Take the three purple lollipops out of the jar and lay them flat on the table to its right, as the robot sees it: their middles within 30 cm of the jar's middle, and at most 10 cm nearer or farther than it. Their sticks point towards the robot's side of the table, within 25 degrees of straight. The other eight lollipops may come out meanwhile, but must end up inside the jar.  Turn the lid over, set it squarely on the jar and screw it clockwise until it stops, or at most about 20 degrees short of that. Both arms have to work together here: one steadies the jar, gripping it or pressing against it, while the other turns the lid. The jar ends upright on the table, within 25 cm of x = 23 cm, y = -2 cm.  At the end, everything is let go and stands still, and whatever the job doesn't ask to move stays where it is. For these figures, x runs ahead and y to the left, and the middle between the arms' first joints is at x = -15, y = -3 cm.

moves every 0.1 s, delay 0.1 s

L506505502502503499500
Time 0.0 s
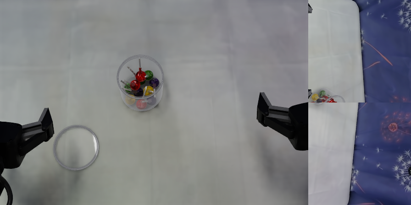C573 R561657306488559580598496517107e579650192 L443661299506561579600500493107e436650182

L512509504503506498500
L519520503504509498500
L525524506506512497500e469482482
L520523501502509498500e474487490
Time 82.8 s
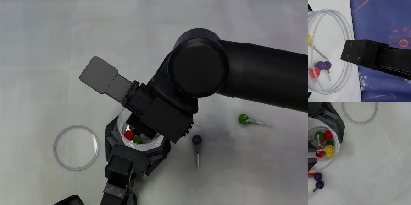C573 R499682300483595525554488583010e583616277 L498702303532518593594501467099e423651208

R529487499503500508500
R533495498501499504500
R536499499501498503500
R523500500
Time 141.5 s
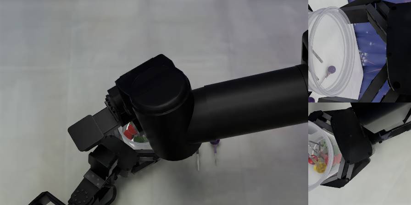C573 R497694297501600500449501586103e570611283 L500702302558518580581500441098e428652196

R498504500500518500490
R498503500500516500490
R498503500500514501490
R499503500500512501490
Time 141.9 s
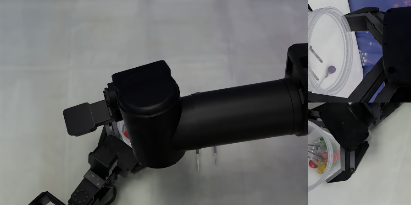C573 R497695297501600500472501596104e567617280 L500702302558518580581500441098e428652196

R499501500500511500490
R499501500501510500490
R499501500501509500490
R499503501499507501490
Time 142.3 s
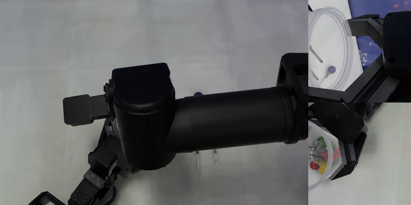C573 R497695297500600500488500599104e564621277 L500702302558518580581500441098e428652196

R500502500500506500490
R500500499501508499490e491539469
R501499500502510499490e487545463
R501500498502513499490e485544461 L502500498
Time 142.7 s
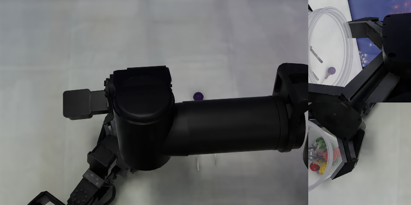C573 R497695297499600498493502600104e563626274 L499701303557518580581500442098e428652196

R502500497502515499490e483537464 L502500497
R502503496501516499490e485529469 L503500497
R501508497500514502490e488522475 L503501497
R501508498499507501490 L502501497
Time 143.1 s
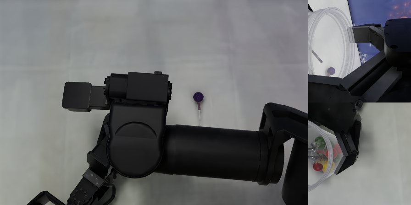C573 R497694298499600501509500600104e559636264 L499701303557518580581500442098e428652196

R502504500 L502500498
R502501500 L502500498
R502500500 L502500498
R502499500 L502500498
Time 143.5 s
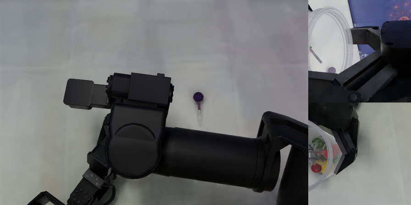C573 R496695297498600500513501599104e558638261 L499702303557518580581500442098e428652196

R500500500500500500490 L502500498
L502500499
L502500499
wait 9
R500500500500500500514
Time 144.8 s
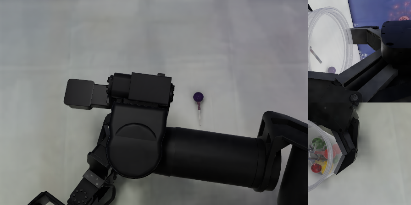C573 R496695297498600500512501599104e559638262 L499701303557518580581500442098e428652196

hold
hold
hold
hold
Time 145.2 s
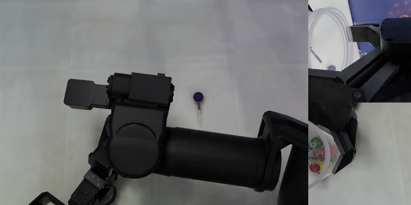C573 R496695297498600499512501599106e559638262 L500701302558518579581500441098e428652196

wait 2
R500497500500497499500
R500494500501494498500
R501491501501489498500
R501491501500485499500
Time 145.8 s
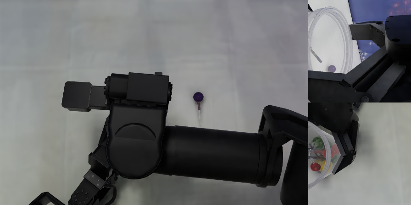C573 R496694297499600500506500600106e560637264 L500701302558518580581500441098e428652196

R501495500500476499500
R500498500500468500500e525490509
R501500500500467500500e527485513
R502497502501466500500
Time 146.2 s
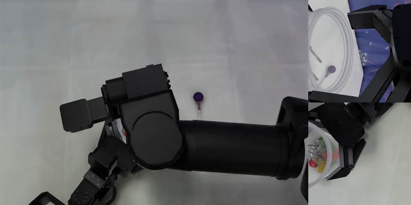C573 R496692297500600500468500595106e567634266 L500701302558518580581500441098e428652196

R502499500500466500500
R503499500500467499500
R502499500500467499500e515477516
R502499500500466500500e512474518
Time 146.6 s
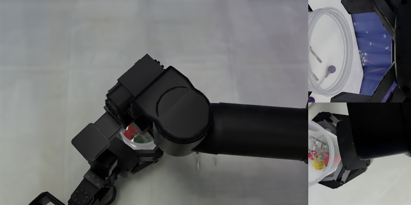C573 R496692297499600500422500563106e576627271 L500701302558518580581500441098e428652196

R504499504501481499500
R504500503500496499500
hold
hold
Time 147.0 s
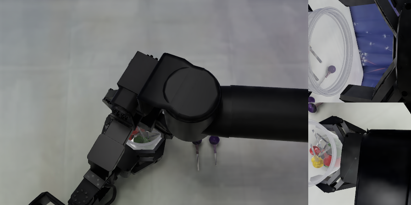C573 R496692298499600501413499549106e578622275 L500701302558518580581500441098e428652196

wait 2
R502502499
R503502498
R503504498
R501506498
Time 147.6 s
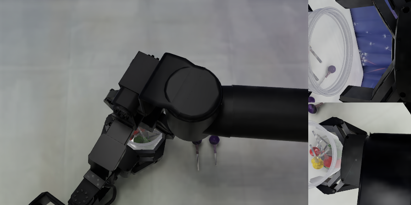C573 R497692298500600500413500549106e578622274 L500701302558518580581500441098e428652196

R501507498
R501507499
R500505499
R500503499
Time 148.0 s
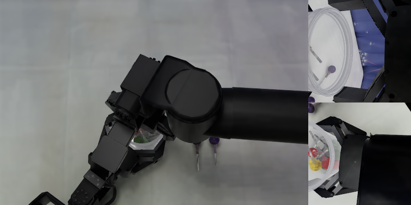C573 R498694298500600500413500549106e579623274 L500701302558518580581500441098e428652196

R499501499
R499501499
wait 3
R499500499500500500478
R500500499500500500478
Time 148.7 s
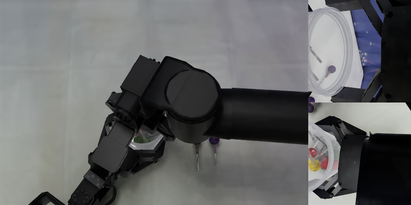C573 R497695297500600500413500548105e578623274 L500701302558518580581500441098e428652196

R500500499500500499482
R500500499500500499482
R500500499500500500483
hold
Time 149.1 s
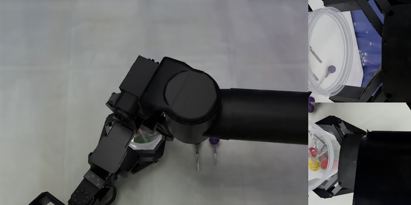C573 R497695297500600501413500549103e578624274 L500702302558518580581500441098e428652196

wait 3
R500500500500507500490
R500501500500514500490
R500501499500516500490
R500500499500517500490
R500500499499517500490
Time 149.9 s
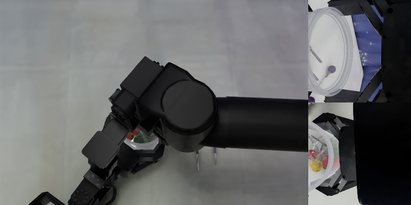C573 R497695297500600501423499564103e577626272 L500702302558518580581500441098e428652196

R500500500499516500490
R500501500500516500490e492502500
R500500500500517500490e492500502
R500500500500516500490
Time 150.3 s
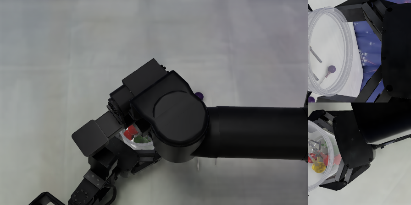C573 R497695297500600500442500581103e574628271 L500702302558518580581500441098e428652196

R500500500500516500490
R500501500500516500490
R500502500500517500490
R499502500500517500490
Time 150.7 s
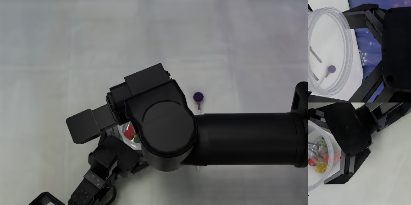C573 R497695297500600501465499594103e570630270 L500702302558518580581500441098e428652196

R500501500499517500490e487500501
R500500500499516500490e487500502
R500500500500516499490
R500500501500510499490
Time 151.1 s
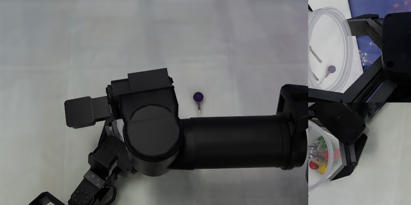C573 R497695297500600500489500599103e566630270 L500702302558518580581500441098e428652196

hold
hold
R500499500
R500500500
hold
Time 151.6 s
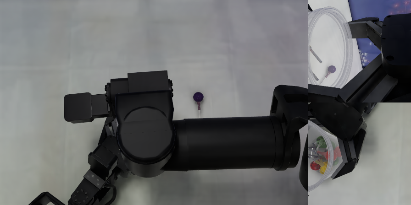C573 R497695297500600500492500600103e564631270 L500702302558518580581500441098e428652196

hold
R500499500
R501498500
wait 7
R500500500500500500514
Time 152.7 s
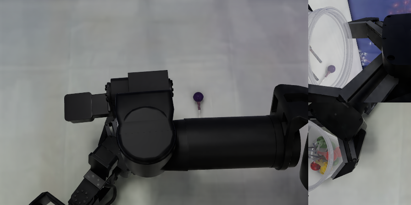C573 R498694297500600500492500600103e564630270 L500701302558518580581500441098e428652196

hold
hold
hold
hold
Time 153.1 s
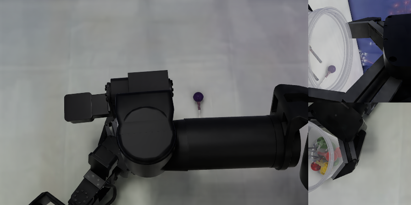C573 R498694297500600500492500600106e564630270 L500701302558518580581500441098e428652196

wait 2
R500496501501497500500
R500493500500494500500
R500491501500487500500
R499490502500482500500
R500494501500471500500
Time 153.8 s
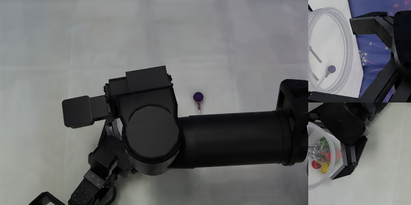C573 R497692297500600500478500598106e567628272 L500701302558518580581500441098e428652196

R501498501500462500500
R503500501501457500500
R502499502501454500500e521474513
R503499502500454500500e514471515
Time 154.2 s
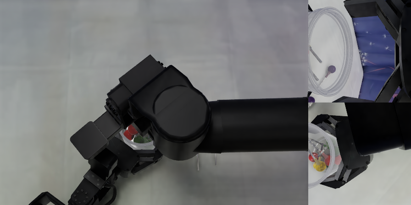C573 R496691296499600499422500563106e576621276 L500701302558518580581500441098e428652196

R504498506501455499500
R504499505502455499500
R503499505501454499500
R502499504501460499500
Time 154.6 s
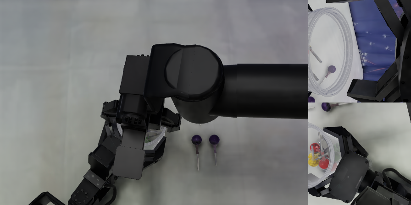C573 R497691296499600500400499507106e578612281 L500701302558518580581500441098e428652196

R501499505501466499500
R501500503501473499500
R500499504501478499500
R500500502500488500500
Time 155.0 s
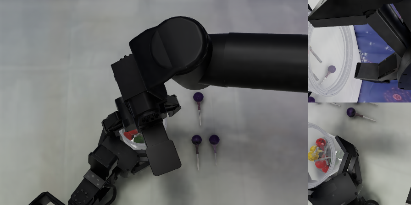C573 R497691297500600500408500461106e572605285 L500701302558518580581500441098e428652196

R500499502500497500500e498502500
hold
hold
hold
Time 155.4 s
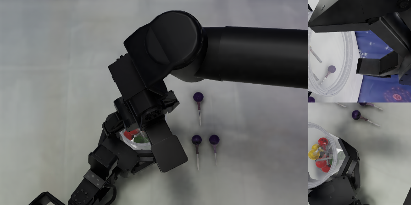C573 R497690297499600500411499455106e570604285 L500701302558518580581500441098e428652196

hold
R501503500
R501506500
R500505499
R499505498
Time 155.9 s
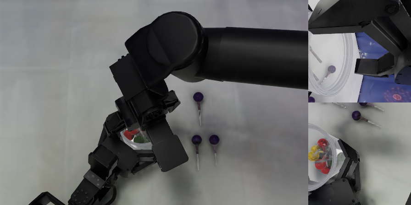C573 R498692298500600500411500455106e570605285 L500701302558518580581500441098e428652196

R498505498
R499504498
R499504499
R498506499
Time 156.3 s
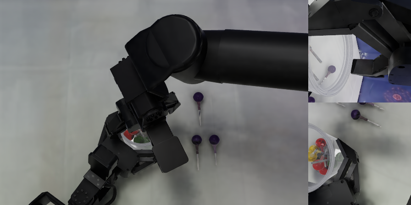C573 R498693298500600500411500455106e570606285 L500701302558518580581500441098e428652196

R499505499
R499502498500499500478
R499500499500499500478e500505498
R500501500501500499483e501505498
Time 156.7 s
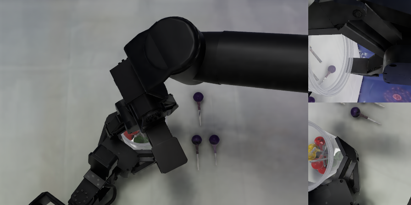C573 R497694297499600500411499455102e570606284 L500701302558518580581500441098e428652196

R500501500500501500484
R501501500500500500484
hold
hold
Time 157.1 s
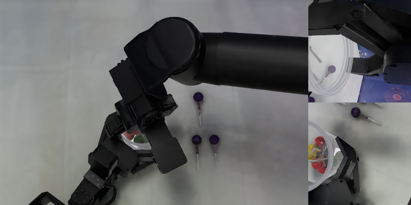C573 R497694297499600500411500455101e570608284 L500701302558518580581500441098e428652196

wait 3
R501501500500510500490
R501501500500521500490
R501500499500524500490
R501500499500524500490
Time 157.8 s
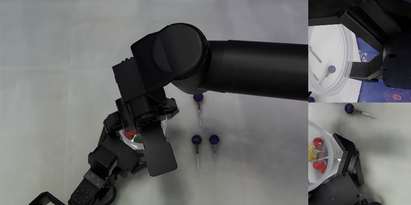C573 R497694298500600501403500477101e573611282 L500701302558518580581500441098e428652196

R500500499499524500490
R500501499499524500490
R500501499500524501490
R500502499500524501490
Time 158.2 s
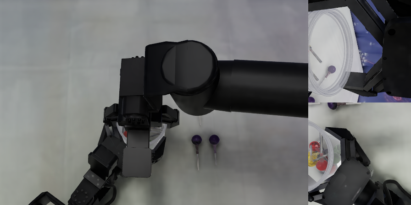C573 R497695298500600501400500507101e577615279 L500701302558518580581500441098e428652196

R500501499499524500490
R500501499499524500490
R500502499500524501490
R499502498500524501490
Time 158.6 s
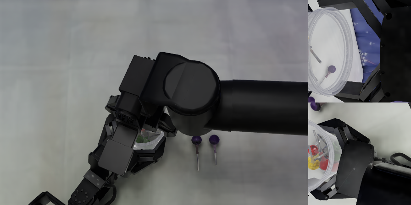C573 R498695298501600501409500541102e578620276 L500701302558518579581501441098e428652196

R500500500500500500490
R500500500500500500490
R501499500500505500490
R500499499500503500490
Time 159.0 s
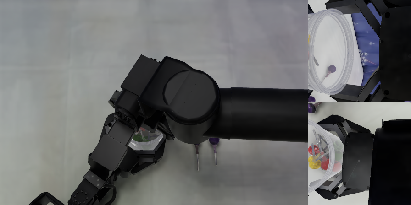C573 R498695299501600502414500552102e578622275 L500702302558518580581501441098e428652196

hold
hold
R499499499500500500514
R499499499500500500505
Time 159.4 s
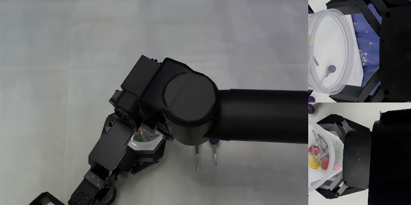C573 R499695299501600502415500553102e578622275 L500702302558518580581500441098e428652196

hold
hold
R499495500 L499500500500500500514
R499491500 L499500499500500500510
